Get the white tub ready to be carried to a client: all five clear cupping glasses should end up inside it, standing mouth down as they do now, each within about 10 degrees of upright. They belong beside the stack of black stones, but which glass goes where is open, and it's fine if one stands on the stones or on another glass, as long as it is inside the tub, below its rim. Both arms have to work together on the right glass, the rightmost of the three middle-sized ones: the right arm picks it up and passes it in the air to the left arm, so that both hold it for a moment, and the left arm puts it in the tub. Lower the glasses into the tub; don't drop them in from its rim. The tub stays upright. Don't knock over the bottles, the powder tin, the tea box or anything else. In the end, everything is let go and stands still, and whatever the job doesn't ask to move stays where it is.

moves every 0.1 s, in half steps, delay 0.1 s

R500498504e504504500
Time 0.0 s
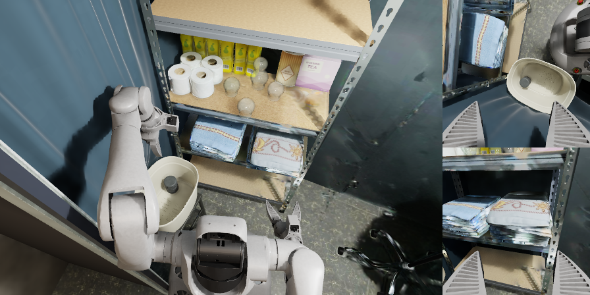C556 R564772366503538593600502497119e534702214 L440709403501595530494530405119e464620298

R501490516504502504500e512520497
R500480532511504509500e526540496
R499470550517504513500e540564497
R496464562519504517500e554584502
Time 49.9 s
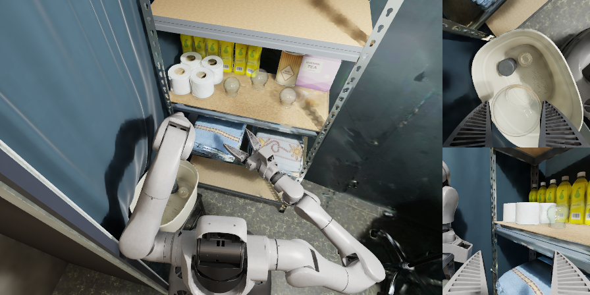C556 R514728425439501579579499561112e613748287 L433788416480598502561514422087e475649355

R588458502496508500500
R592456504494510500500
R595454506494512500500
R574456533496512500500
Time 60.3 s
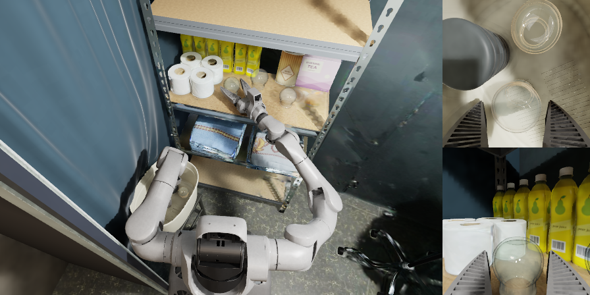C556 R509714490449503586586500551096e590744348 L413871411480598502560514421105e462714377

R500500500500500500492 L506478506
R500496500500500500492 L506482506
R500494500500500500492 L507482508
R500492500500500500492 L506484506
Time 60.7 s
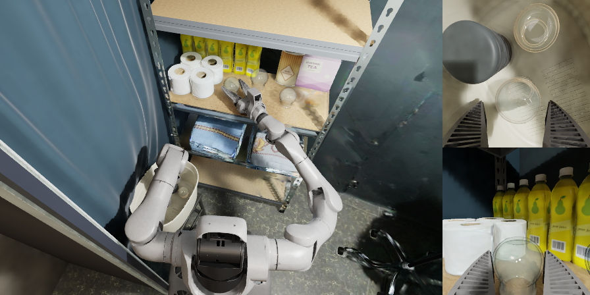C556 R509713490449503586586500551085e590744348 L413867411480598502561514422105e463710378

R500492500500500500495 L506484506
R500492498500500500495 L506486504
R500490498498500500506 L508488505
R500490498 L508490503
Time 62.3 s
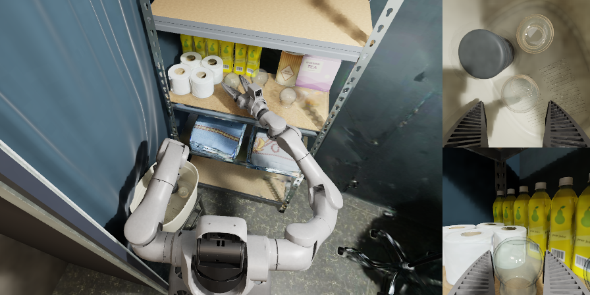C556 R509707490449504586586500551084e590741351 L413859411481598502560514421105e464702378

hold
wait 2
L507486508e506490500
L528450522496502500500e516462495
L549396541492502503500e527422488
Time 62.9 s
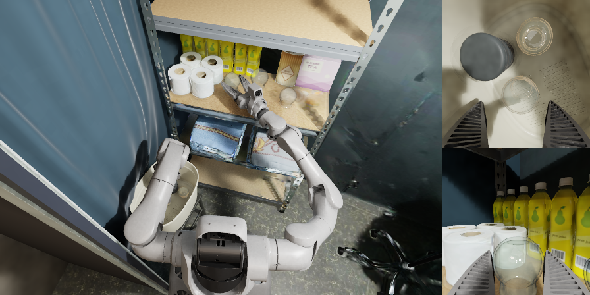C556 R508707490449504586586500551084e590741351 L415857412481598502560513421105e465700377

L562342560494502504500e537390478
L562300564496502506500e544370463
L558278552497500510500e545366447
L550274535499496512500e542374437
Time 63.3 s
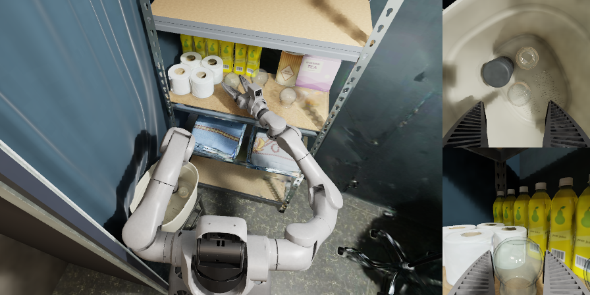C556 R508707490449504586586500551084e590741351 L428827419479598495558509419105e472681372

L540290521503492512500e538392433
L527330510505492510500e528418440
L516390505505494508500e517450459
L504450504e507480482
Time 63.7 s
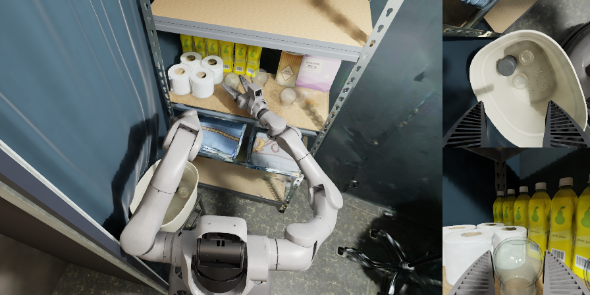C556 R508707490449504586586500551084e590741351 L436792422472596494561513422105e478662362

L500486502
hold
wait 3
R514500475
R527500452
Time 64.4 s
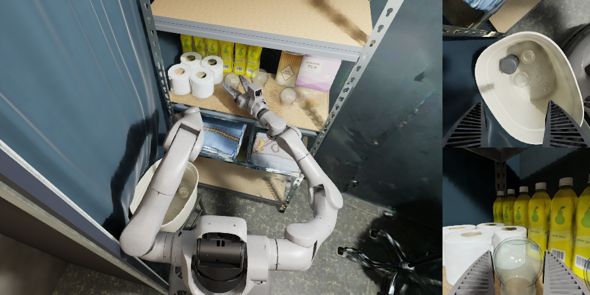C556 R509706489449503586586501551084e591741350 L436788422471596495561514422105e479660360

R536512439
R538520435
R540520435
R525520460
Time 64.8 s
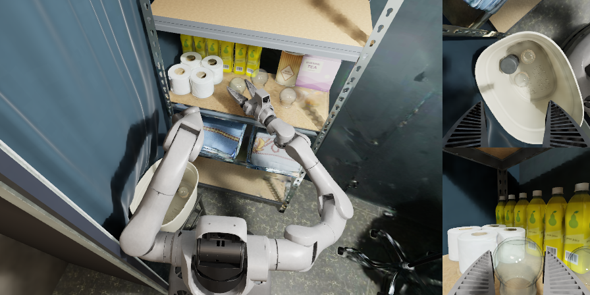C556 R516705478449502586586501551084e599742342 L436788422471596495561514422105e479660360

R525518460
R530508446
R538512435
R523520456
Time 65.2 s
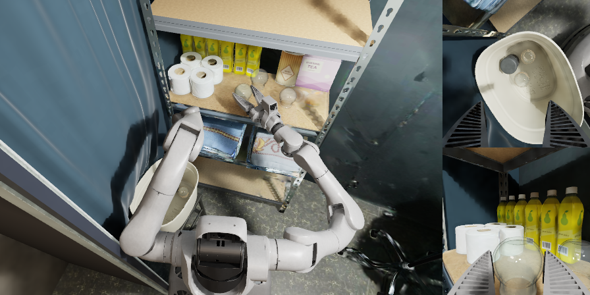C556 R522705468449502586586500551085e606742333 L436788422471596495561514422105e479660360

R523520456
R530510444
R536516435
R519528457
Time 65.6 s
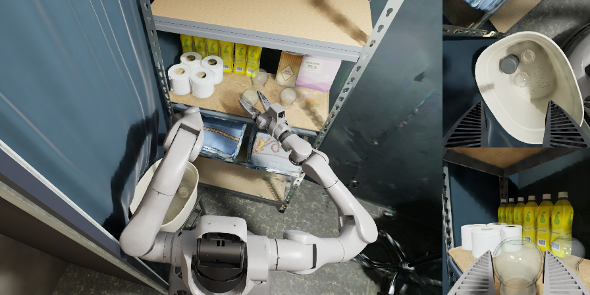C556 R528704458450502586586500550085e613739322 L436788422471596495561514422105e479660360

R519530455
R528516442
R530528434e501524420
R513546457492498501500e487540451
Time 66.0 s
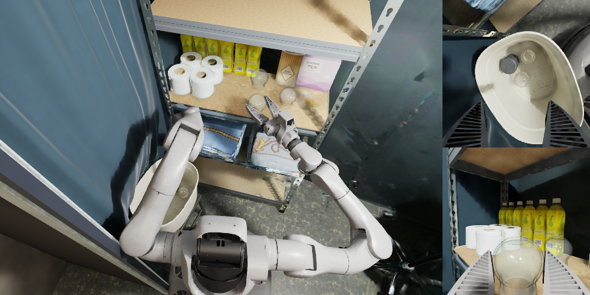C556 R534702448450501587587499550085e618736309 L436788422471596495561514422105e479660360

R515548455494498500500
R522526440
R524540432
R511540457492500501500
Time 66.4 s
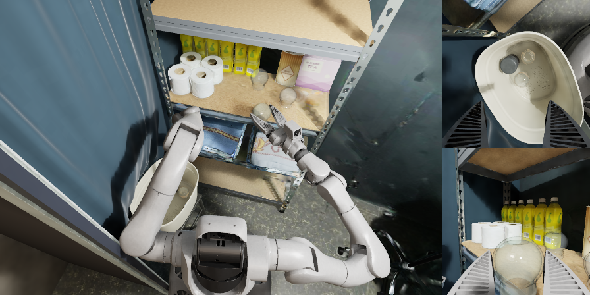C556 R539705437449501586586498551085e616743298 L436788422471596495561514422105e479660360

R488552471494498502500
R468558472
R462564468
R454562479498496500500
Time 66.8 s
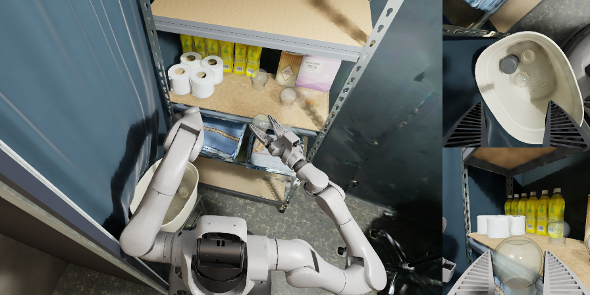C556 R537714431449503586586500551085e612749290 L436788422471596495561514422105e479660360

R449562489
R448558495
R466534496e486516495
R466530496502496500500e486516497
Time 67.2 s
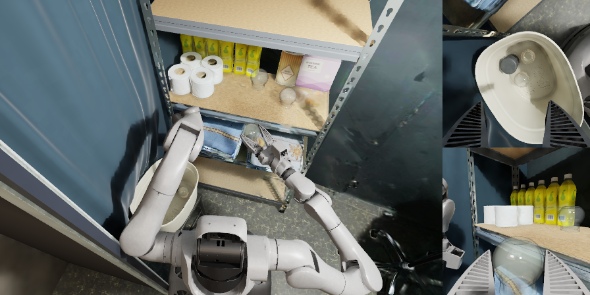C556 R528726429447504585585501553085e609752286 L436788422471596495561514422105e479660360

R456542497
R448550497
R468526500
R468526500502498502500
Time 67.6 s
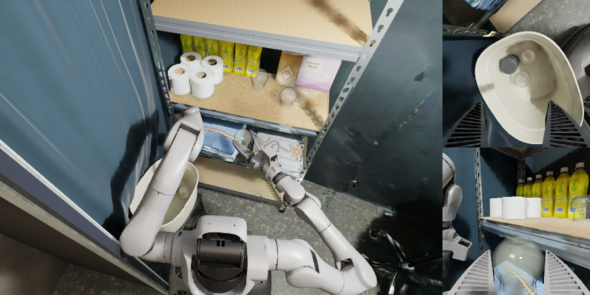C556 R519735428446504584584501554085e606756285 L436788422471596495561514422105e479660360

R458542499
R452550497502498500500
R470524500
R470526500502498502500
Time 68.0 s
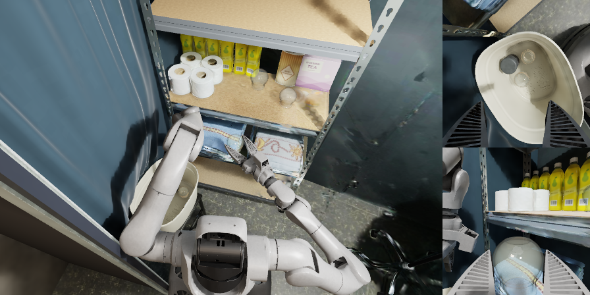C556 R511743428445504583583500555085e603759286 L436788422471596495561514422105e479660360

R458540499
R450550497500498500500
R468526500
R468526502502498500500
